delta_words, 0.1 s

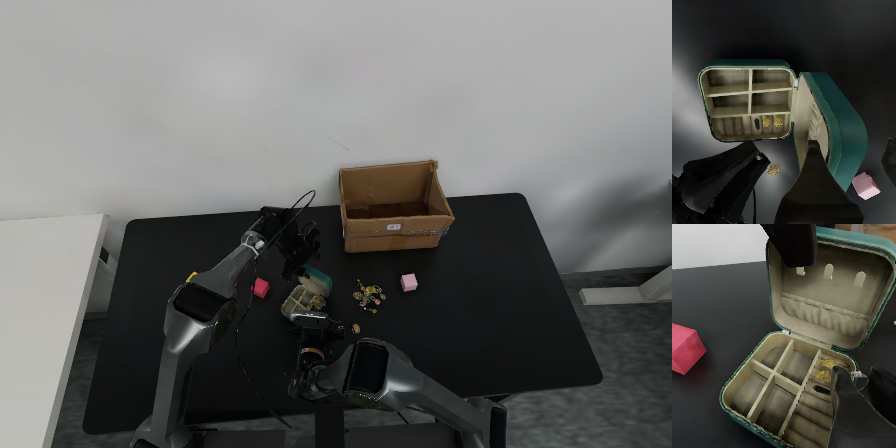R -38 994 389, 8 41 91, 100 2 -9, 18. L -59 929 484, 29 96 0, 48 -15 86, 46. Camera 1050, 1 83 55, 100 -1 0

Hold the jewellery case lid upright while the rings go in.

R right 0 tipaway 0 close 4 L left 1 down 2 near 1 tipaway 0 close 1
